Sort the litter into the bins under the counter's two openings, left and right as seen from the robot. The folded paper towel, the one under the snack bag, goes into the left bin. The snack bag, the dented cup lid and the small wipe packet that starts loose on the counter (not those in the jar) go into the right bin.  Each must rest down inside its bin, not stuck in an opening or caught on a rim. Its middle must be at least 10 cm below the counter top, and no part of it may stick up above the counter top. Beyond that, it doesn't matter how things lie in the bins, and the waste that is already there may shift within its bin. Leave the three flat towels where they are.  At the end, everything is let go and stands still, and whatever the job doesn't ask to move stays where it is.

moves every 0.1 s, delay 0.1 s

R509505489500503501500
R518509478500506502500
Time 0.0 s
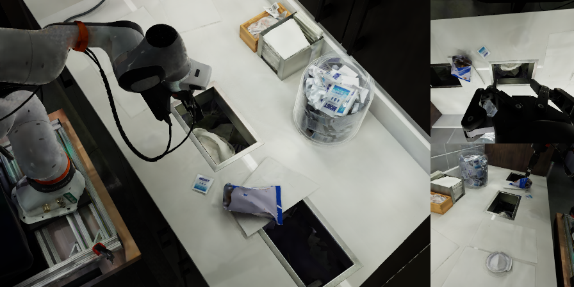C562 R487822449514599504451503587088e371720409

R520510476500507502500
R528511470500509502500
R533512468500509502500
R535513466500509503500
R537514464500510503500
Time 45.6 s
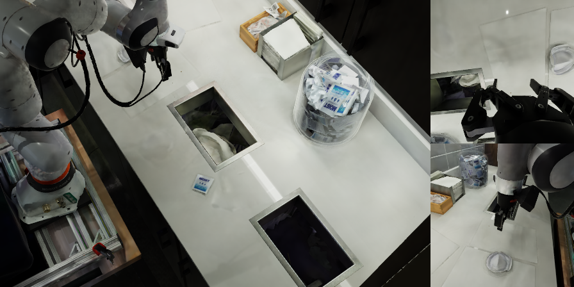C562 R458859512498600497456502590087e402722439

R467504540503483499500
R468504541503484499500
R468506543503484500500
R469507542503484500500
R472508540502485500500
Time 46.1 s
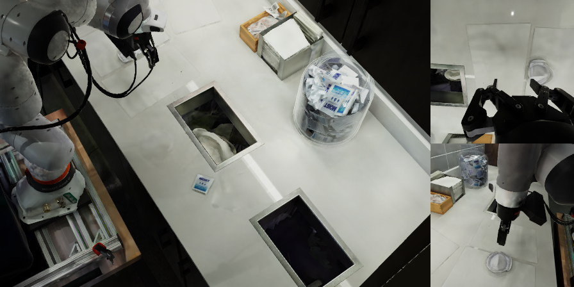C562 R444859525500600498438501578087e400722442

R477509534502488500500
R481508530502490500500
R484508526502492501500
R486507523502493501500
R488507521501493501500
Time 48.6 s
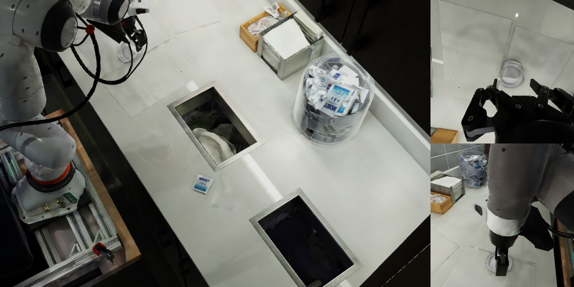C562 R432861540499600500423500564087e402725450

hold
R500502498500506500500
R499504499500512500500
R498509499500516500500
R496514500500517500500
R495514500500513500500
R496515500500508500500
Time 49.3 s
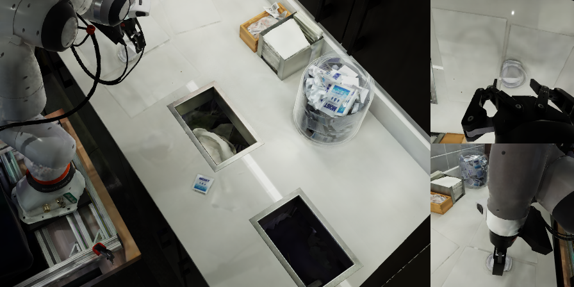C562 R433862540500600500432500573087e402726451

R497514500500505500500
R498513500499503500500
R498513499499503499500
R498513500
R499513500
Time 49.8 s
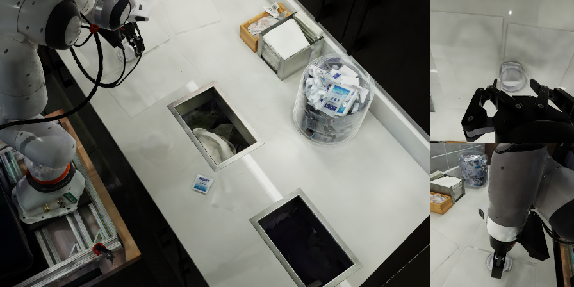C562 R432867540499600500435499576087e404727453

R499511500
R500508499
R501505499
R501503499
R501502500
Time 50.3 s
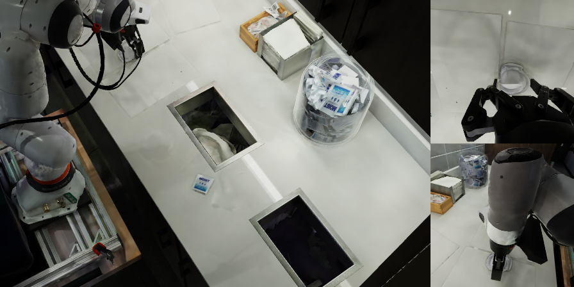C562 R432869540498600500435499576087e404728455

R500502500
R500502500
R500502500
hold
hold
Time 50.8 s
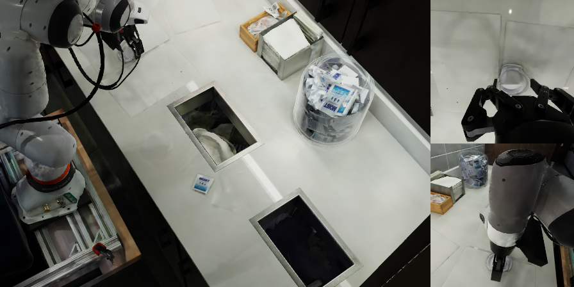C562 R432870540500600500436500577087e404728455

hold
hold
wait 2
R500499500500500500460
R500499500500500500460
R500499500500500500460
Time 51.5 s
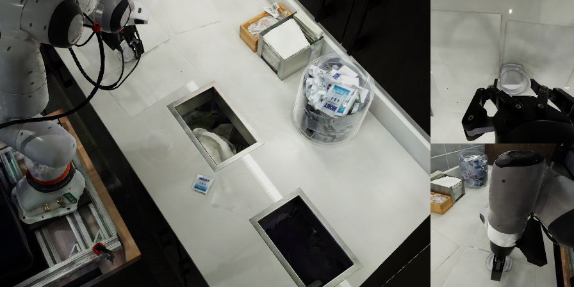C562 R432870540500600500436500577080e404728455

R500498500500500500460
R500499500500500501460
R500499500500500501460
R500499500500500501460
hold
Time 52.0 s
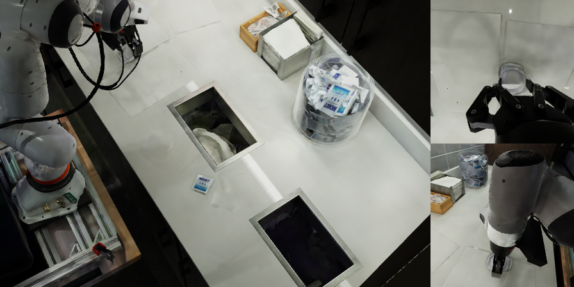C562 R432870540500600500436500577066e404728454

R501481498
R502464496
R511454480
R518450462
R522462450
R522476443
R519488442
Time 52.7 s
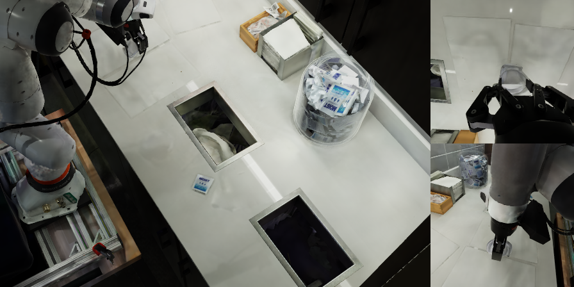C562 R439857534501600501437500577066e401723446

R516495443
R516496446
R516496449
R517495450
R518495451
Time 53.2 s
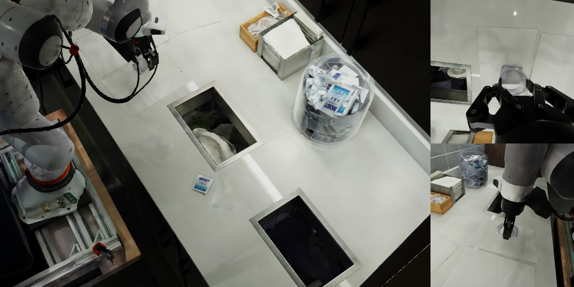C562 R448856516500600498437501577066e398720437

R518495452
R519495453
R519495454
R519495455
R519496456503499500490
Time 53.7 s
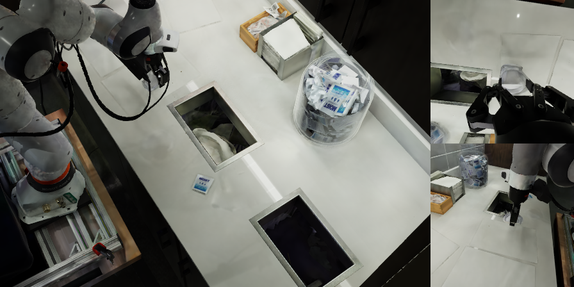C562 R457856499500600497437502577066e396719430

R519496456503499500490
R520497456
R521497456
R522497456
R522497457
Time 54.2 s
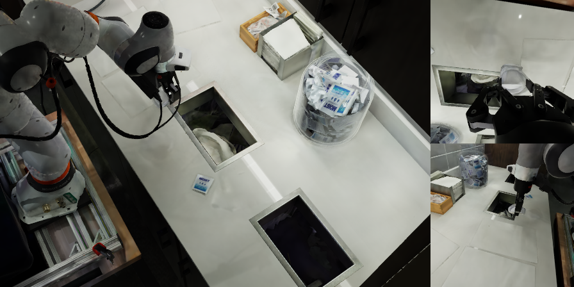C562 R466856483499600499437500578066e394718425

R523497457
R524497456
R524497456
R525497456500497498490
R525498456500497498490
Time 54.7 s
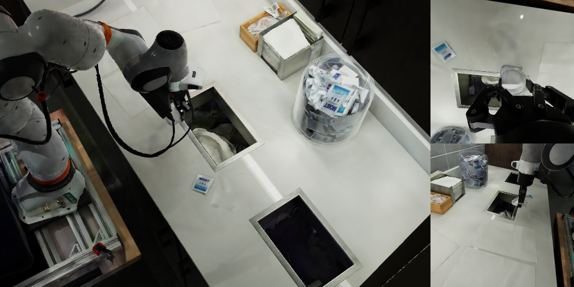C562 R475855467498600500438499578066e395718421

R526497457500497498490
R527497458
R529497458
R531498458
R532499458
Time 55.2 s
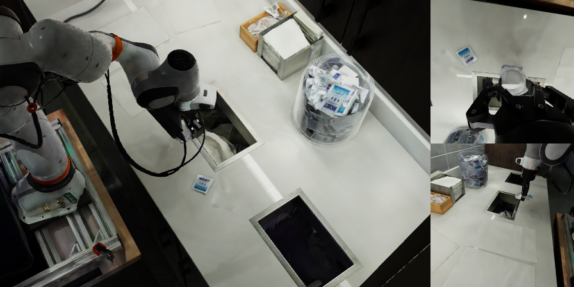C562 R484855451499600500437499578066e396718419

R533501458
R534502458
R535503459
R536503460
R537503462
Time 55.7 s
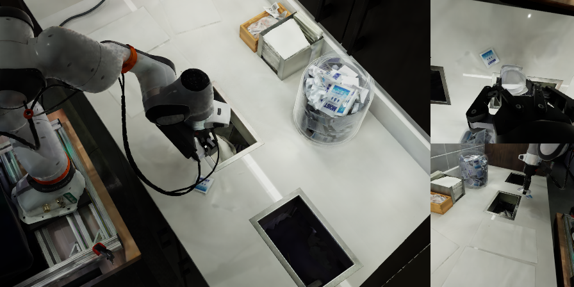C562 R494854436501600500437501577066e400719418

R538503464
R539503466
R539504466
R539504468501499503490
R540504468501499503490
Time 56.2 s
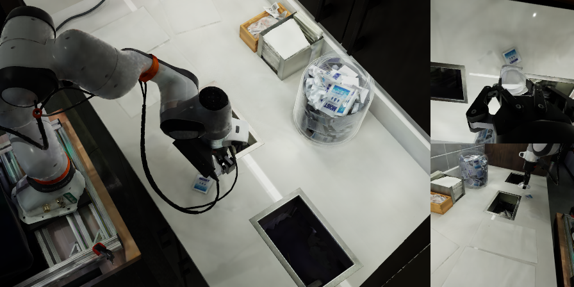C562 R508854420502600499437502577066e409721421

R541503469501499503490
R542503470501499503490
R543503471501499503490
R543504471501499503490
R543504471501499503490
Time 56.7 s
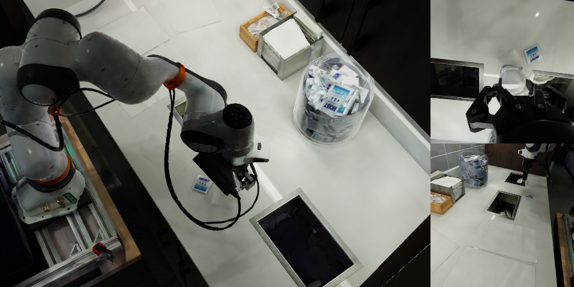C562 R520854409502600499437502578065e419725423

R544505471501499503490
R544505472501498503490
R544505473501498502490
R545505473502498502490
R544505474502499502490
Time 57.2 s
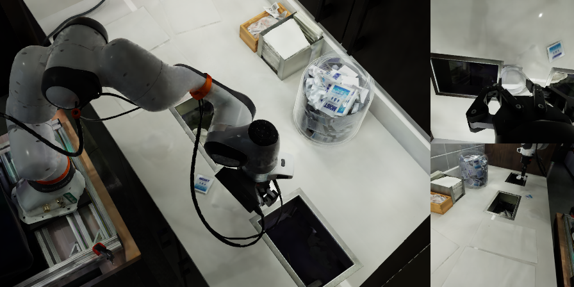C562 R534854396502600498437503578065e431732423

R545505475503499502490
R545506475503498502490
R546506476503498502490
R546508476503498502490
R547510476503498502490
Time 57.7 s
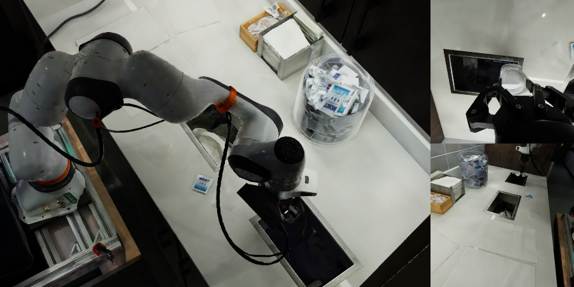C562 R547854384501600497437503578065e442741421

R546511476503498502490
R541524481504498502490
R535536486504498501490
R529544491504498501490
R520550497504498501490
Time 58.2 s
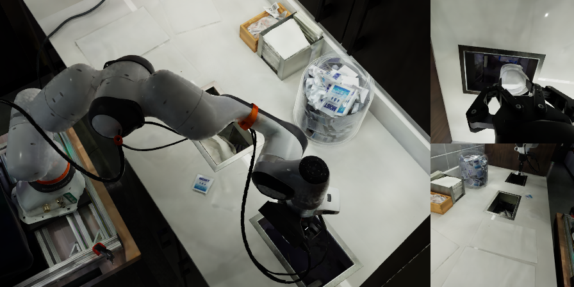C562 R560859374500600497437503578065e453753416

R515552502504498501490
R512552504503498500490
R511552505503499499490
R510551504503499498490
R510547504503499498490
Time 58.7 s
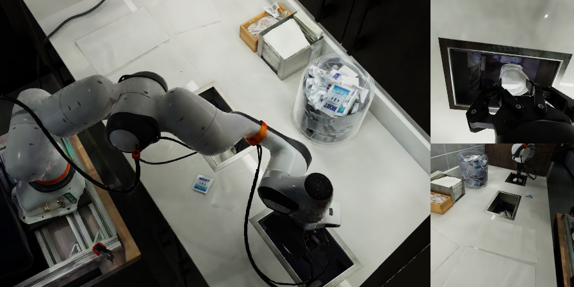C562 R562877373497600497437500577065e460765414

R509538503503499498490
R509532503503499497490
R509526504504499497490
R509522504504499497490
R508519504504499498490
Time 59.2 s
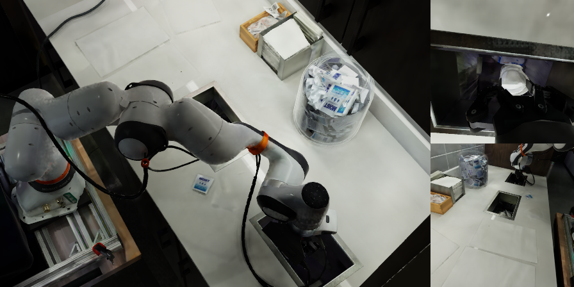C562 R562890373497600497437501577065e463772413

R508517504503499498490
R508516505503499498490
R508515505503499498490
R507515505503499498490
R507515504504499497490
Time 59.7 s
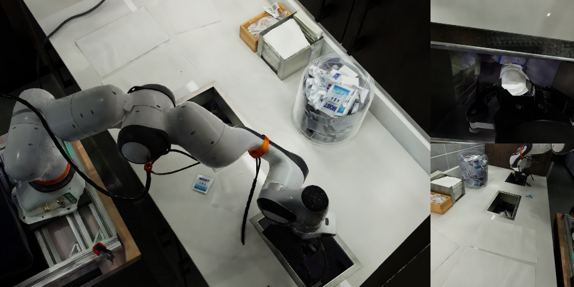C562 R562894373497600497436500577065e463775412

R507512504504500497490
R506509504504500498490
R506506504503499498490
R506505505503499498490
R506505505503499498490
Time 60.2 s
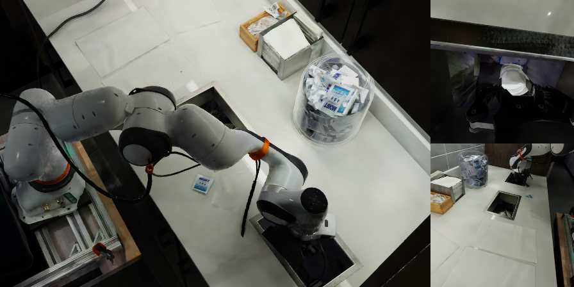C562 R562896372498600497436501577065e464777412

R505505505503499498490
R505505504503499498490
R503504502
R502502500
hold
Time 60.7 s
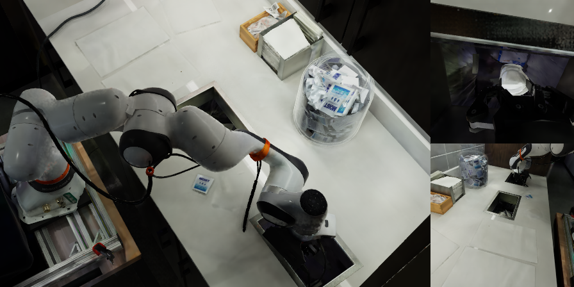C562 R564897374499600500436500577065e464778411

hold
hold
hold
hold
R499499501500501500518
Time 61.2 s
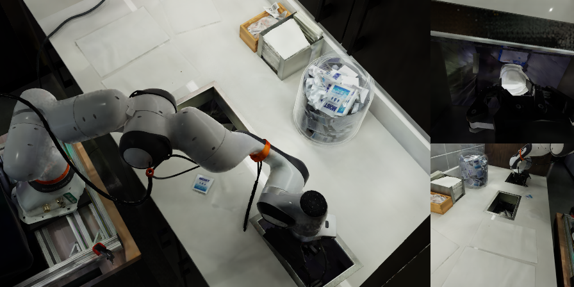C562 R564897374500600500436500576065e464778411

R499499500500501500518
R499499500500500500518
R499499500500500501513
hold
hold
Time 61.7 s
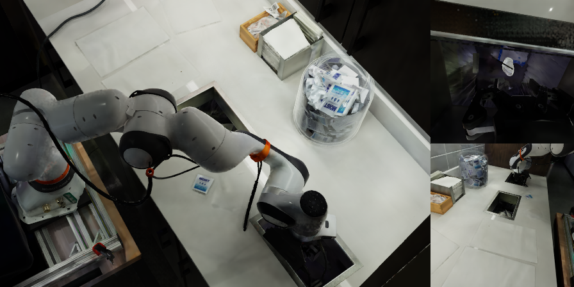C562 R564897374500600500436500577084e464778411

hold
hold
hold
hold
R498499500
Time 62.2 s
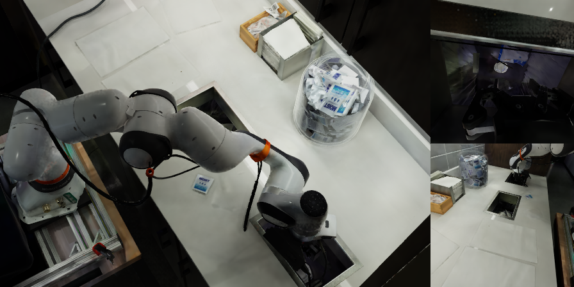C562 R564897374500600500436500577084e464778411

R498499500
R498499500
hold
hold
hold
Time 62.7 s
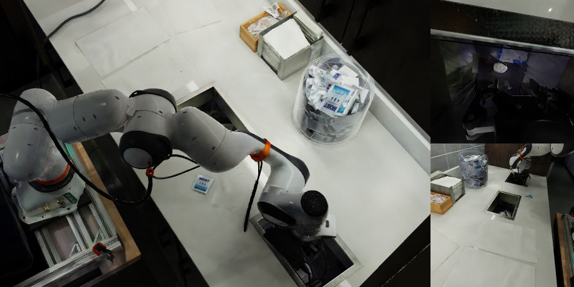C562 R564897374499600501436499576084e464777411

hold
R499483498
R499465498
R499445499
R498429500499499500500
R495421502499496500500
R491421503499494500500
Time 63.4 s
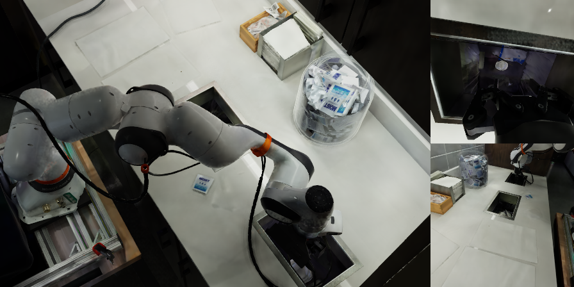C562 R566883373500600501435499576084e462772411

R475431511499490501483
R460443518499488501483
R447466524499488502485
R439483528499489502500
R439495528499490501500
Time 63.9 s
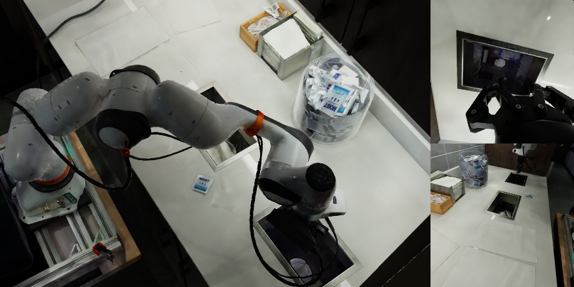C562 R561861376500600501428499569066e454755413

R440501527499491499500
R441503526499491498500
R443502524499491497500
R443500524498491497500
R444498525498491497500
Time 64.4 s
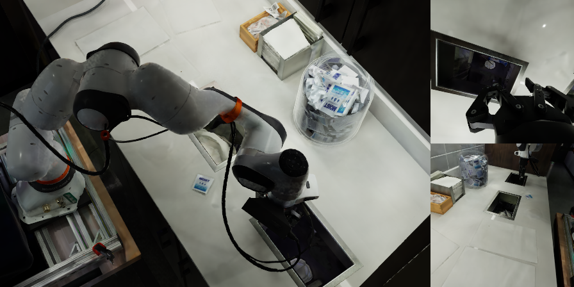C562 R544862386497600501422497563066e444742418

R445497525499491497500
R446497526499491496500
R446498525499491496500
R447498524499491496500
R447498525499491496500
